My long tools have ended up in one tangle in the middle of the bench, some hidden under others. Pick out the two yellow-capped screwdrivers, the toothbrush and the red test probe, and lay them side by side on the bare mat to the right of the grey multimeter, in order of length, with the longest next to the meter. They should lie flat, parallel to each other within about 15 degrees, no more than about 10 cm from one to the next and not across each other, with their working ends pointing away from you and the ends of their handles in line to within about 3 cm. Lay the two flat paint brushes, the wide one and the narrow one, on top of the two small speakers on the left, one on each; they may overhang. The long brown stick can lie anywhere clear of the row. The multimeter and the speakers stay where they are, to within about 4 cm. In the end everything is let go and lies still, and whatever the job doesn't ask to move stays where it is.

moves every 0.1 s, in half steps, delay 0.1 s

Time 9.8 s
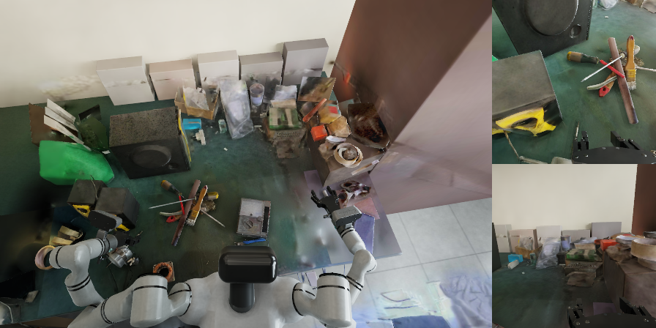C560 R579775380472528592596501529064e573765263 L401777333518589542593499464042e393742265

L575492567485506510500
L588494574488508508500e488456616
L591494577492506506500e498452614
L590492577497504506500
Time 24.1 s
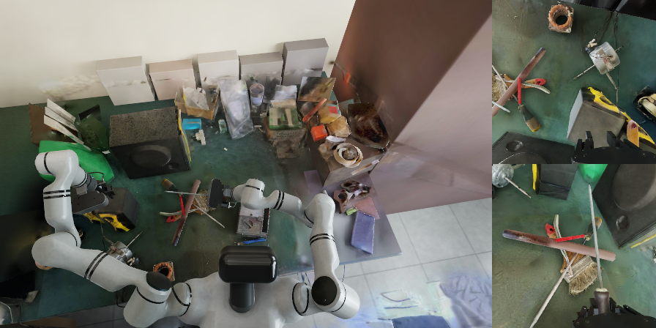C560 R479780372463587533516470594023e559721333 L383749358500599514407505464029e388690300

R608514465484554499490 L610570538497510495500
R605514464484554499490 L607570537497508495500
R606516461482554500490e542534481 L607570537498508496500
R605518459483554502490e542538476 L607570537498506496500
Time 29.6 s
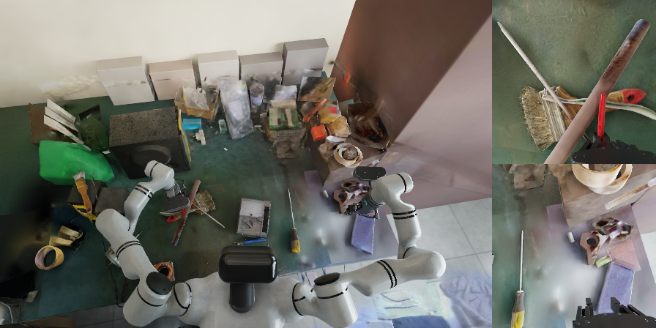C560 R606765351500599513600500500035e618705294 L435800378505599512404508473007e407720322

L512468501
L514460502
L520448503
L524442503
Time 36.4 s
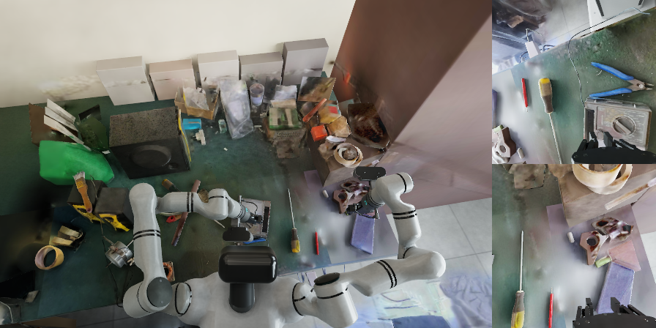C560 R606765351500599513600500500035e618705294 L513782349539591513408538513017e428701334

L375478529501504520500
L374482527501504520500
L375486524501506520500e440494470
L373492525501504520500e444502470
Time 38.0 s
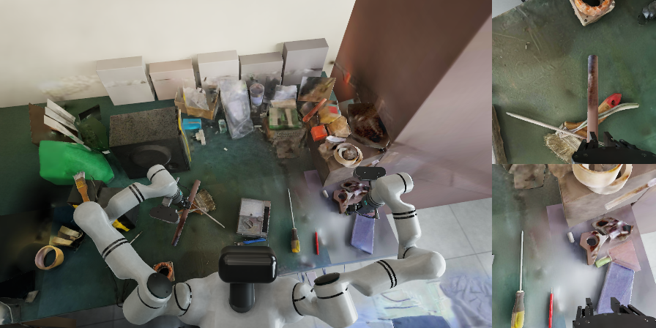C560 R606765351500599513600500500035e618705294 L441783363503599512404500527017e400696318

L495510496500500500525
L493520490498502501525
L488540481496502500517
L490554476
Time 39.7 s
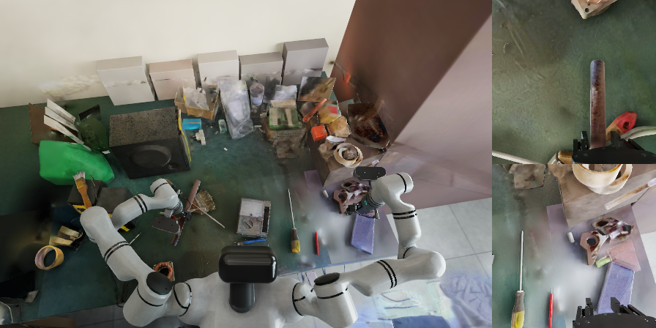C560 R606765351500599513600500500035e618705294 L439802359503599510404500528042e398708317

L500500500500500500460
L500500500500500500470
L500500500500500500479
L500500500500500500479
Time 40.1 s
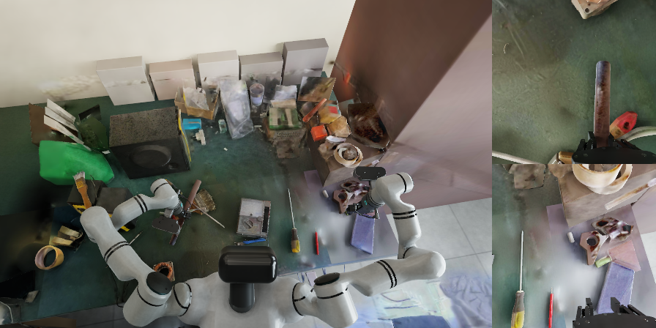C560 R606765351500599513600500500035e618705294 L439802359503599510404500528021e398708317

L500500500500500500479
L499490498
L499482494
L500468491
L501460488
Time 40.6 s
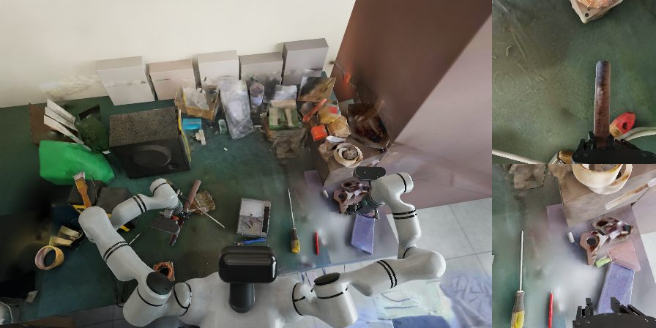C560 R606765351500599513600500500035e618705294 L439800358503600510404500528021e398706316

L501450484
L497442477
L497452481
L496464488
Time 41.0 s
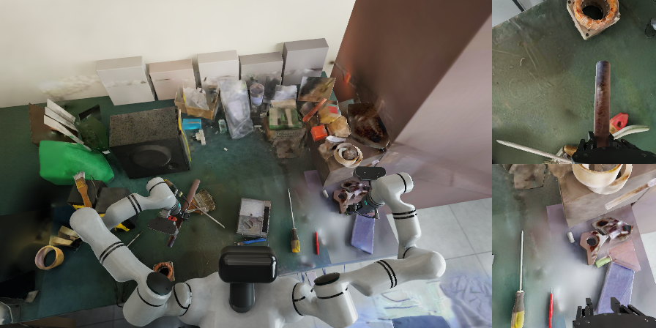C560 R606765351500599513600500500035e618705294 L439790354503599510404500528021e396701314

L499482494
L500492500
hold
hold
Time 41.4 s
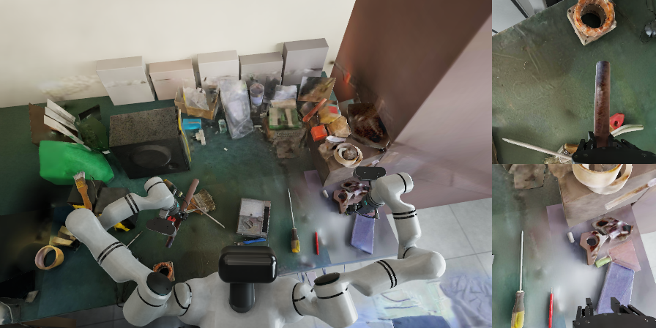C560 R606765351500599513600500500035e618705294 L439787353503599510404500528021e395698313

L501500497500494500490
L503500494497488499490
L505504488497478499490
L509506482497468499490
L512508476497460499490
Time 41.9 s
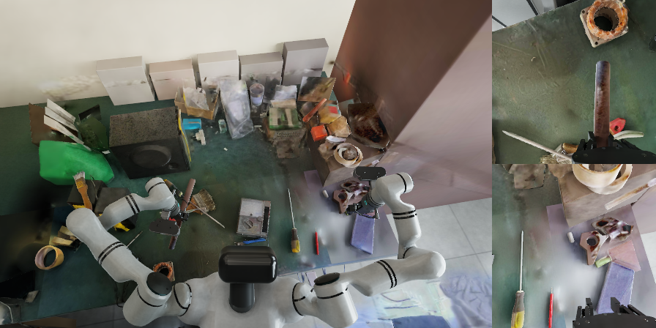C560 R606765351500599513600500500035e618705294 L439788351502600509401501515021e395698314

L513510473497454499490
L514512470497450499490
L515512468496448497490
L515512468496448497490e503522505
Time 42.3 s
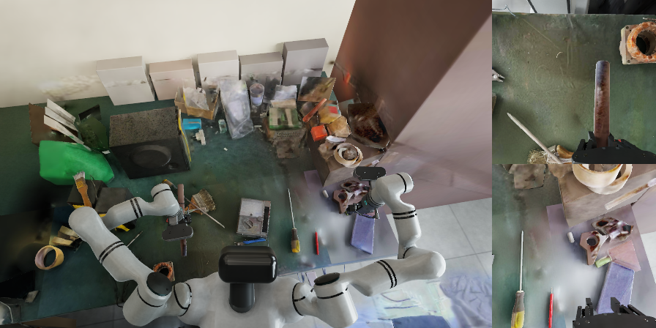C560 R606765351500599513600500500035e618705294 L442789346500600507403502478021e396699315

L513512469495446498490e505526506
L515512468495446498490
L517512467497446499490
L516512465497448499490
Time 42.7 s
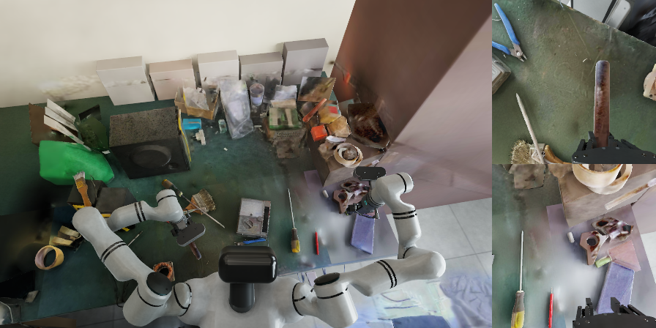C560 R606765351500599513600500500035e618705294 L445792339499600504420502439021e397703316

L515512468495448498490
L513518469495448498490
L514526466496448497490e503538501
L512542471496462497490e503550496
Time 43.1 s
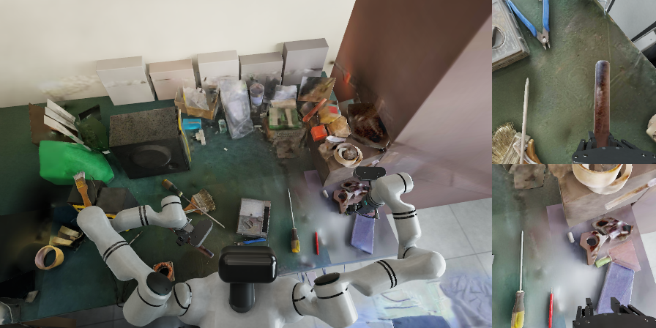C560 R606765351500599513600500500035e618705294 L447795333499600502451501413021e398707317

L510554479497474499490
L505550488497486499490
L504538495
L502528499
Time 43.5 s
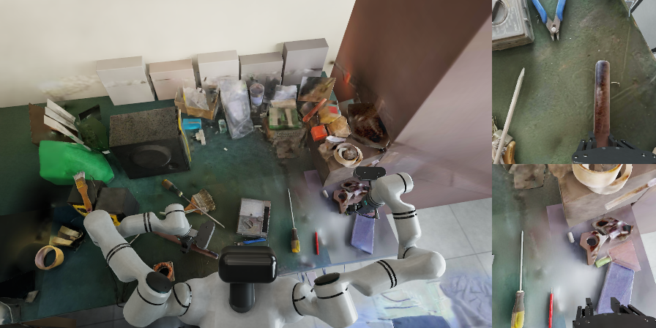C560 R606765351500599513600500500035e618705294 L449804330500600500466500406021e399715316

L503524496
L502514499
L502506499
hold
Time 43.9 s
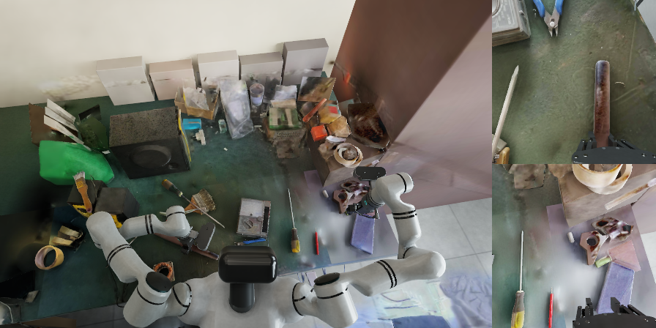C560 R606765351500599513600500500035e618705294 L449807330500600500466500406021e399717316

hold
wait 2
L500500500500500500527
L500500500500500500527
L500500500500500500523
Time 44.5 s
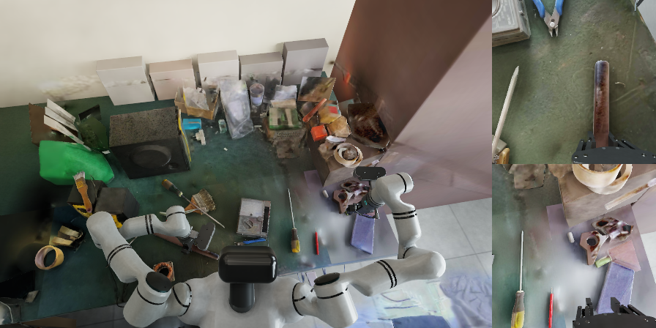C560 R606765351500599513600500500035e618705294 L449808330500600500466500406033e399717316

L500500500500500500506
hold
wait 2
L500486500
L500474500
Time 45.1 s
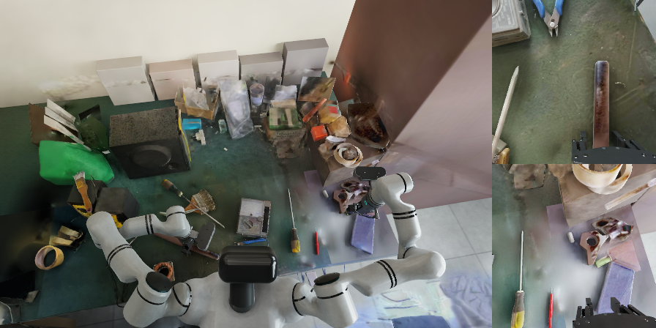C560 R606765351500599513600500500035e618705294 L449807330500600500466500406047e399717316

L497448506
L494428510502502499500
L477434550509508495500
L460450584512514492500
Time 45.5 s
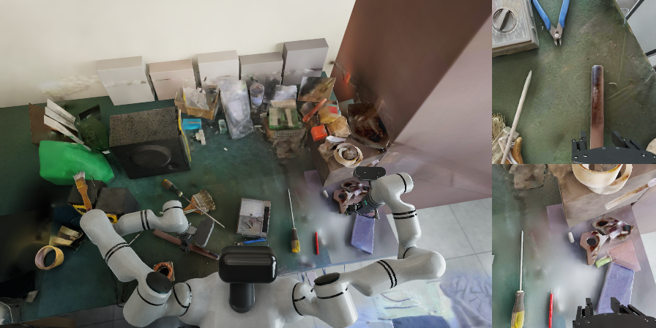C560 R606765351500599513600500500035e618705294 L449797332502600501464501407047e397711315

L446470609514512488500
L444484614515512485500e474508466
L441492616515510485500e484522477
L447496611512512485500
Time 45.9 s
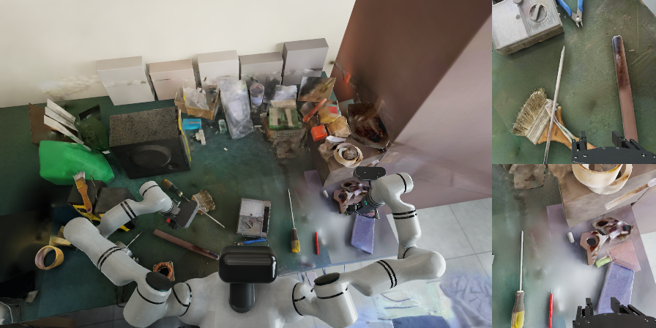C560 R606765351500599513600500500035e618705294 L438791355511599511453515413047e392707310

L453494610512514485500
L456494611514514484500
L466492596512512485500
L473494579510508488500
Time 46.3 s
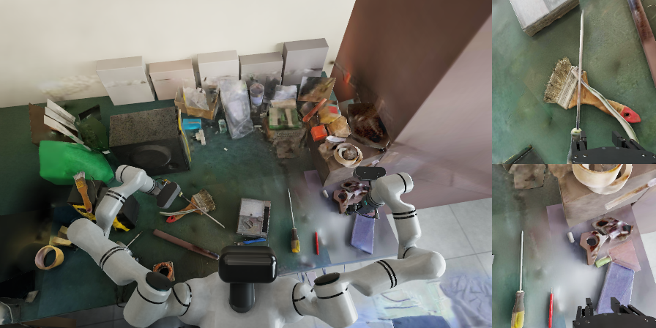C560 R606765351500599513600500500035e618705294 L427790377522596518445528421047e394711312

L487494554506508490500
L494496537503506494500
L504496516
L507496505
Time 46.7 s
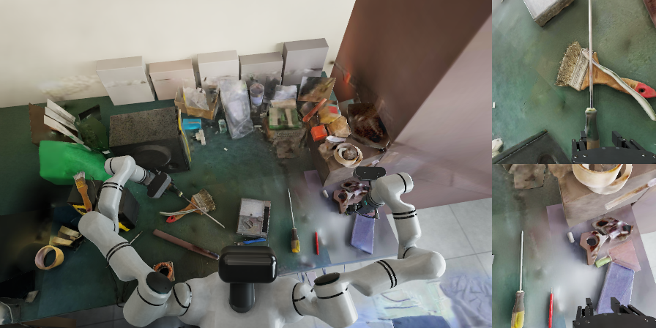C560 R606765351500599513600500500035e618705294 L423789387528594521443534425047e399712317

L504498500
L504498500
L504498500
L504498500
hold
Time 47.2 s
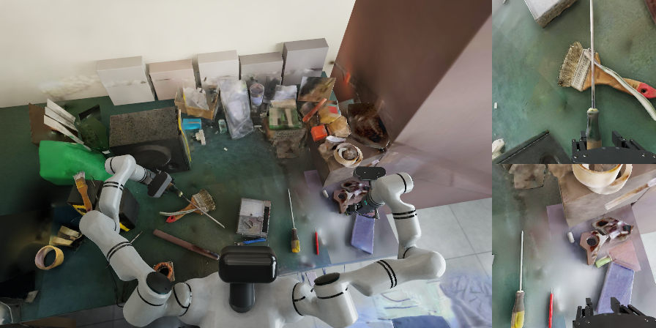C560 R606765351500599513600500500035e618705294 L423789388528594521443534425047e400712318

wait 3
L504510503
L505518504
L507536505501498502500
L508550507
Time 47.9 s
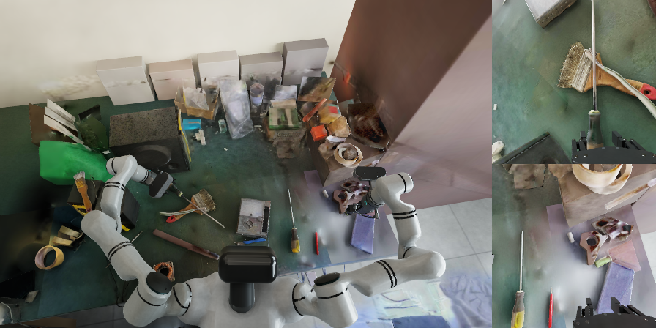C560 R606765351500599513600500500035e618705294 L425791388528593521443534425047e401714318

L512554505
L511550508
L511538508
L507530505
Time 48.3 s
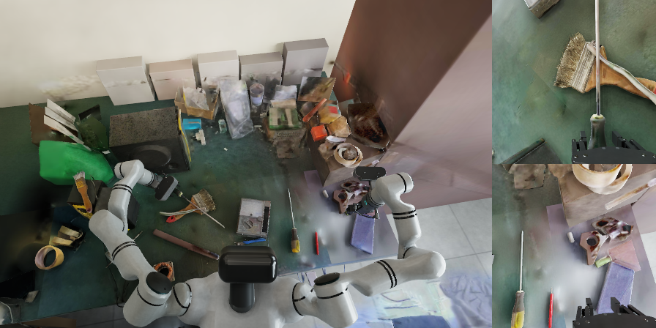C560 R606765351500599513600500500035e618705294 L427801390528594521444534425047e404718320

L505522504
L504520503
L502512504
L498506501
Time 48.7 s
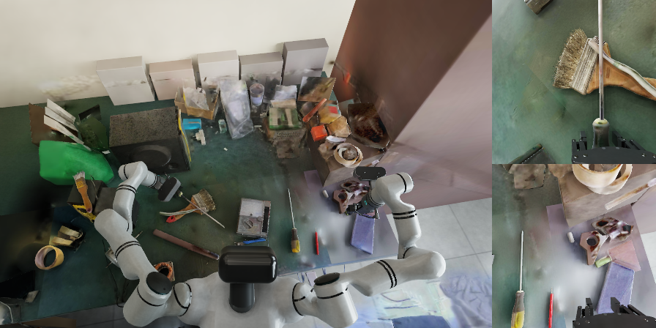C560 R606765351500599513600500500035e618705294 L428805391528594521444534425047e406720321

hold
hold
hold
hold
L497500499501498502460
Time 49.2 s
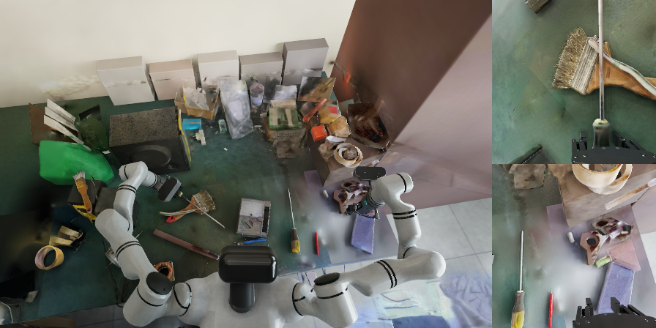C560 R606765351500599513600500500035e618705294 L428805391528594521444534425047e406721321

L498500501501498502460
L496500500500500500465
L496500500500500500476
L502500499500500500476
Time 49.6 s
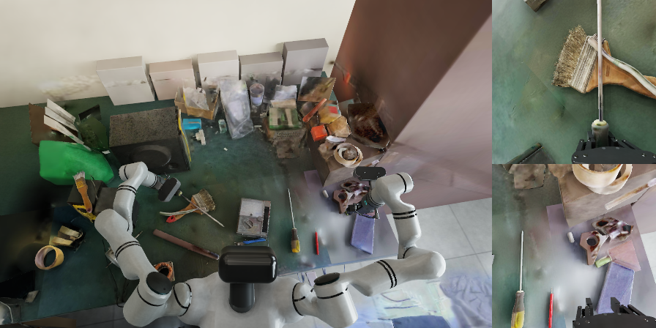C560 R606765351500599513600500500035e618705294 L428805391527594522444534425024e406721321

L504500498500500500476
L504490498
L503482496
L504470495
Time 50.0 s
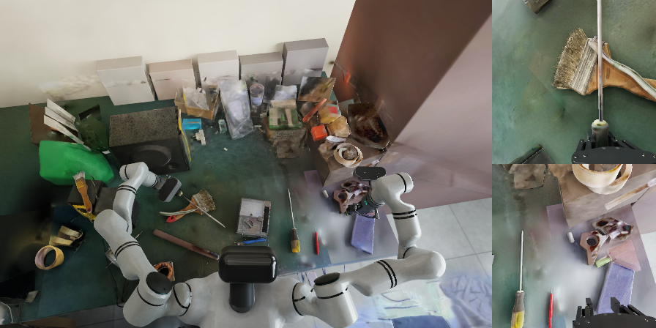C560 R606765351500599513600500500035e618705294 L429804390527594522444534424024e405720320

L507462492
L511450487
L514442484
L510450488
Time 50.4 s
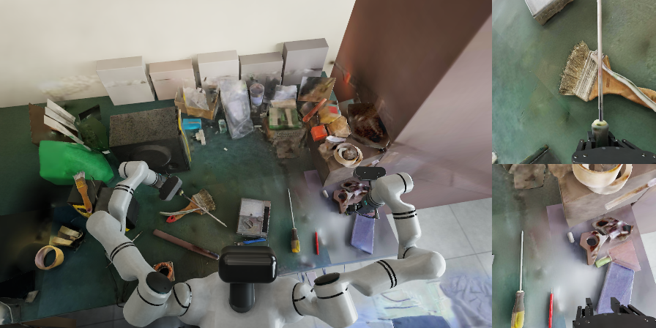C560 R606765351500599513600500500035e618705294 L431796388527594521444534424024e402717318

L505464493
L503482496
L502492499
hold
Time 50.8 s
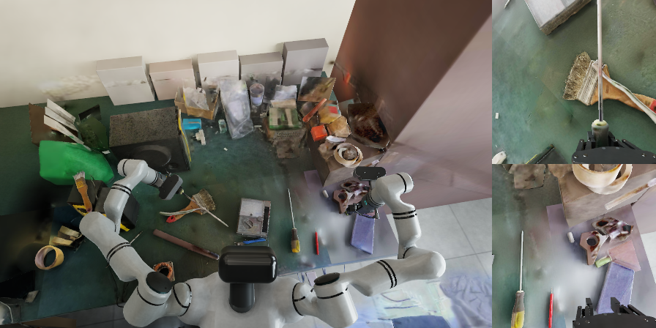C560 R606765351500599513600500500035e618705294 L432791386527594522444534425024e399714317

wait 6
L513496495497492499490
L527494491495484498490
L547490482492476497490
L562486477490468498490
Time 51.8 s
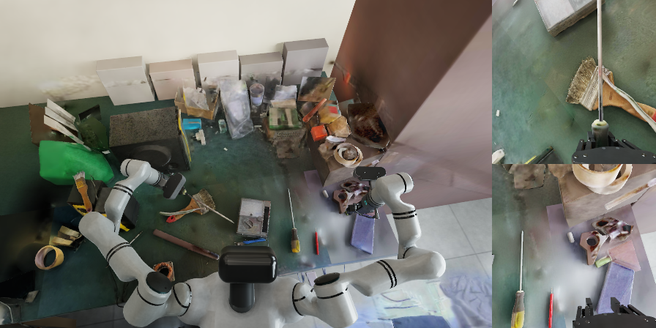C560 R606765351500599513600500500035e618705294 L436790385527594521452532418024e399713317

L585478469486458498490
L596476464483450498490
L609474462482450496490
L608476460482450496490
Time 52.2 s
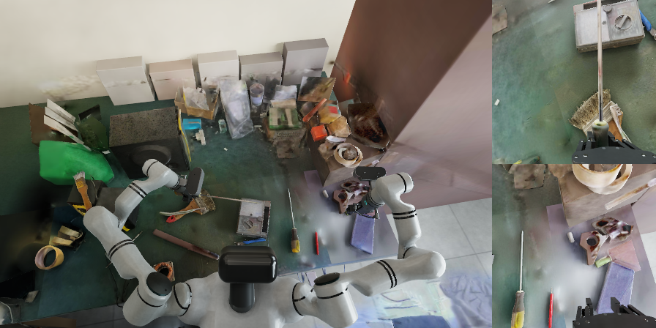C560 R606765351500599513600500500035e618705294 L454785378522596519486522403024e403710321

L609476459482450496490e565502543
L609476457482450496490e576506542
L613478457482450496490
L613478457482450496490
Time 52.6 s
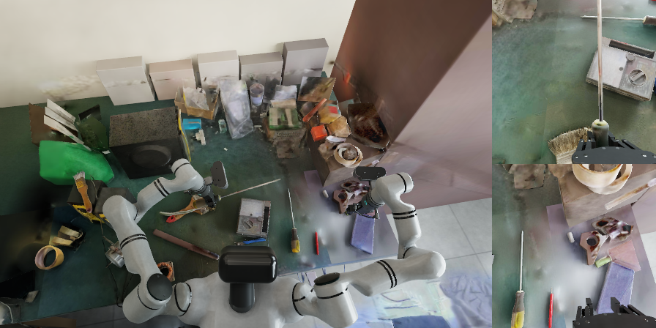C560 R606765351500599513600500500035e618705294 L475781369519597513528508404024e416709329

L613484457481450494490
L609488455479450495490
L609496455480450497490
L611500454480450497490
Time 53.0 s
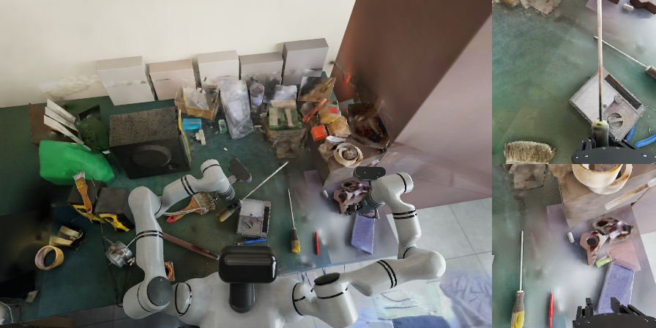C560 R606765351500599513600500500035e618705294 L497777361519598507564493424024e434708334

L610512452479448495490
L610520452479448495490e595522492
L613536453482448496490e595532484
L611552449480448497490
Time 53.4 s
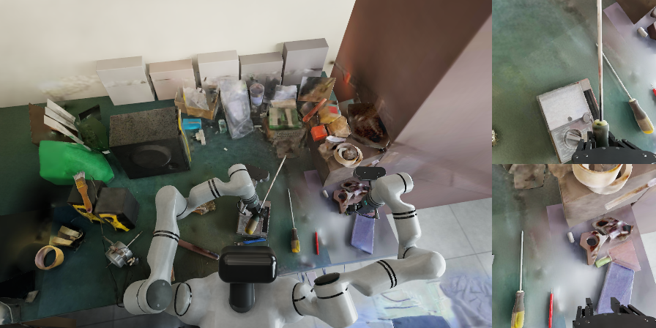C560 R606765351500599513600500500035e618705294 L518780353521598501589481458024e452710334

L603562451482454496490
L595568458484456495490
L568570467489468497490
L548568475492480497490
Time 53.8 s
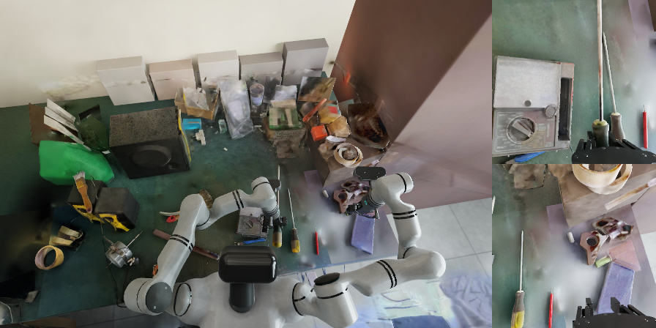C560 R606765351500599513600500500035e618705294 L538792345525597497597475494025e468716329

L522558486496492500490
L508548494
L501534497
L499528498
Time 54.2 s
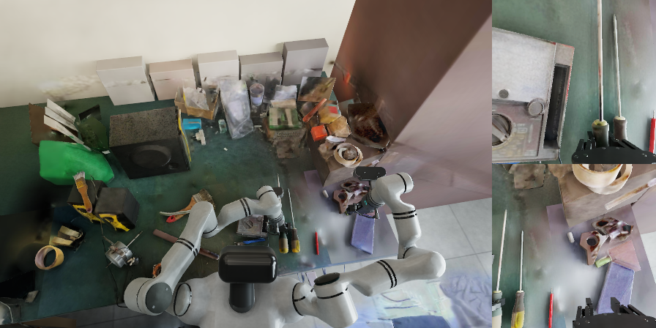C560 R606765351500599513600500500035e618705294 L542802343526596496597474501025e473721325

L499516498
L499508498e499494503
Le497490504
hold
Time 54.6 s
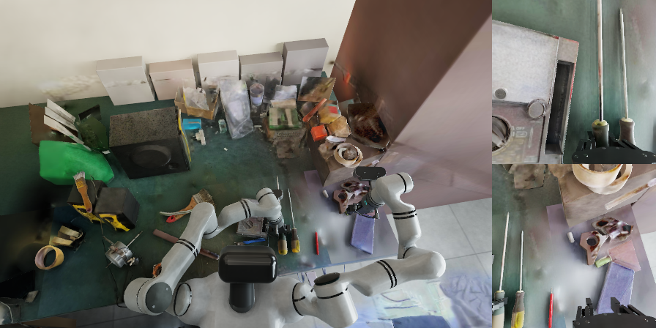C560 R606765351500599513600500500035e618705294 L542805343526597496597474501025e473722325

hold
hold
hold
hold
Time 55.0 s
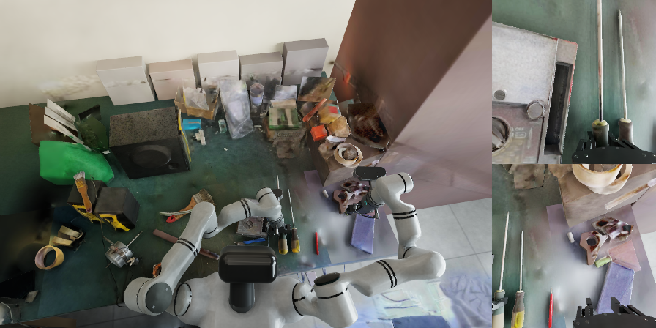C560 R606765351500599513600500500035e618705294 L542805343526596496597474501025e473721325

L500500500500500500514
L500500500500500500514
L500500500500500500512
hold
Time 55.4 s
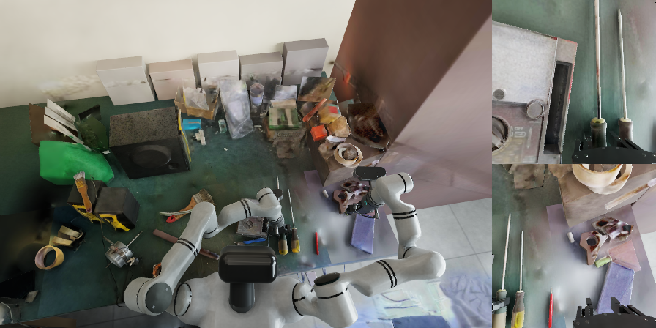C560 R606765351500599513600500500035e618705294 L542805343526596496597474501036e473721325

hold
hold
hold
L496488502
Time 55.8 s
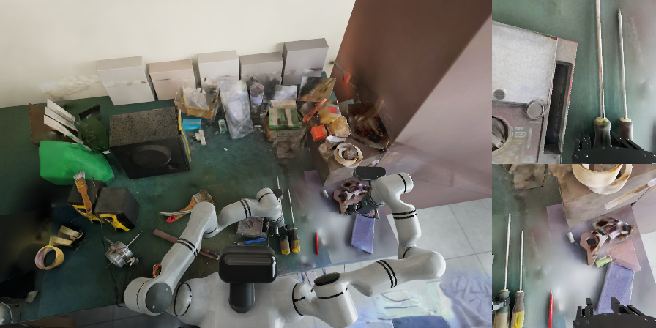C560 R606765351500599513600500500035e618705294 L542805343526596496597474501037e473721326

L492476502
L484456504
L475440504500502500500
L442440514504516500500
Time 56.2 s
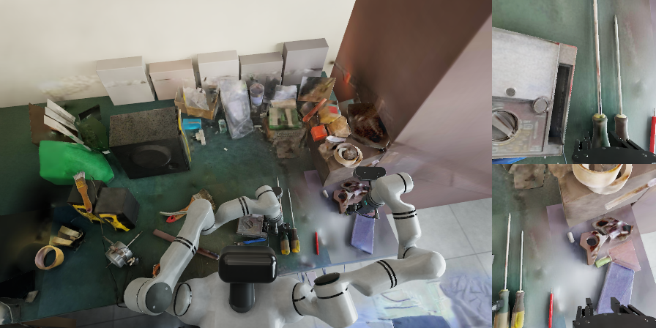C560 R606765351500599513600500500035e618705294 L540799343526597496597474500037e469719328

L412450521509528500500
L385464530510534502500
L378470529511538503500
L373478529511538503500
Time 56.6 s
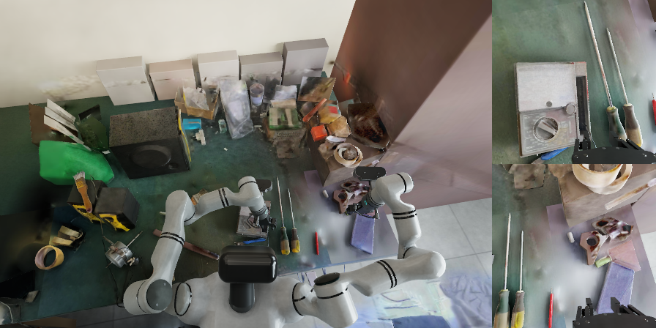C560 R606765351500599513600500500035e618705294 L523789346525597496594475476037e453715333

L374480527511540503500
L372482528510540502500
L374482527510542502500
L372486528511540503500
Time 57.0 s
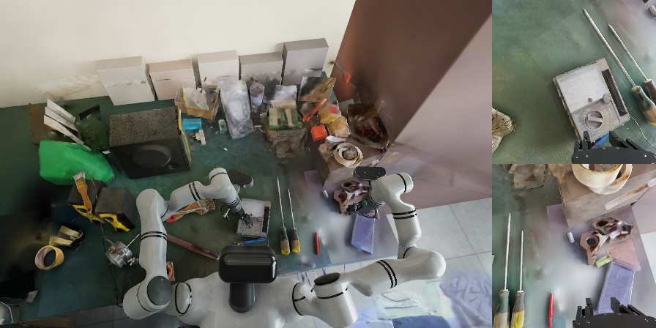C560 R606765351500599513600500500035e618705294 L498785351522598497581480445037e433713334

L373488525513540503500
L373492525512540501500
L371494524510540502500e422504462
L372500523511540503500e429508458
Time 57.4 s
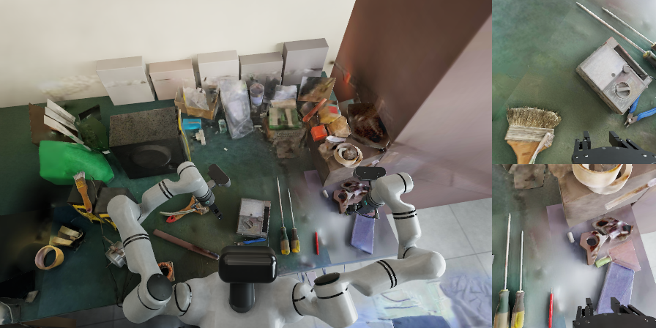C560 R606765351500599513600500500035e618705294 L473782356520598499559487420037e415712328

L372506523511538503500
L376516521511538503500
L380520521510536502500
L399522518507530501500
